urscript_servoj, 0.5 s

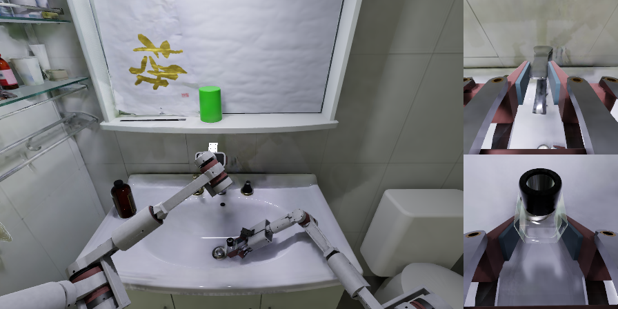R joints 144 -91 -115 -35 63 70 -75, 681 13 -120, 12 70 -70, 99 -17 -1, 44. L joints -134 -101 144 -85 17 86 -54, 814 71 213, 85 0 -53, -1 -100 -1, 24. Torso joints 445. Base. Head 0 30. Camera 109 0 643, 87 2 -50, 1 -100 -1
servoj([2.5096, -1.5844, -2.0085, -0.6108, 1.1053, 1.2274, -1.3022]) # right
rq_move(110) # right
servoj([-2.3470, -1.7575, 2.5118, -1.4859, 0.3012, 1.4925, -0.9340]) # left
rq_move(178) # left
set_torso([0.445])
set_base([0.000, 0.000, 0.0000])
set_head([-0.0001, 0.5216])

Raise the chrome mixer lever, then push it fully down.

servoj([2.5096, -1.5856, -2.0053, -0.6045, 1.1089, 1.2243, -1.3071]) # right
rq_move(150) # right
servoj([-2.4318, -1.7571, 2.5046, -1.4330, 0.1756, 1.5317, -0.9360]) # left
rq_move(212) # left
set_base([0.000, 0.000, 0.0002])
